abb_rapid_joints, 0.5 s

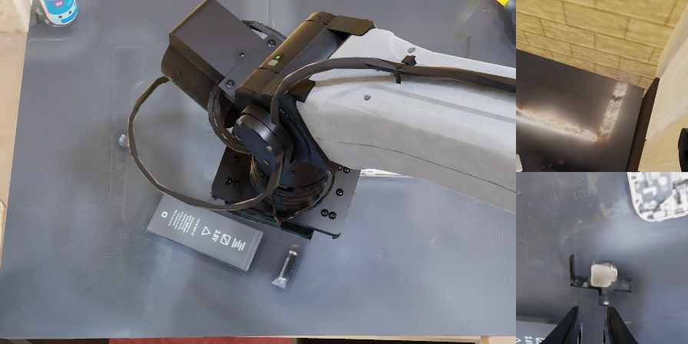R joints 30 93 52 -47 -2 66, 231 -95 26, 2 4 -100, -60 -80 -5, 16. L joints 18 52 64 -49 14 9, 273 279 292, 81 1 -59, 3 -100 2, 98. Camera 32 -5 700, 33 -12 -94, -32 -95 1
T_ROB_R: MoveAbsJ [29.5,92.5,52.5,-47.4,-1.6,66.3], vmax, fine, tool0;
T_ROB_R: g_MoveTo 16.4;
T_ROB_L: MoveAbsJ [18.4,52.1,64.0,-49.0,14.3,9.2], vmax, fine, tool0;
T_ROB_L: g_MoveTo 98.2;

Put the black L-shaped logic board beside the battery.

T_ROB_R: MoveAbsJ [9.1,93.0,62.8,-58.7,-1.3,32.4], vmax, fine, tool0;
T_ROB_R: g_MoveTo 98.1;
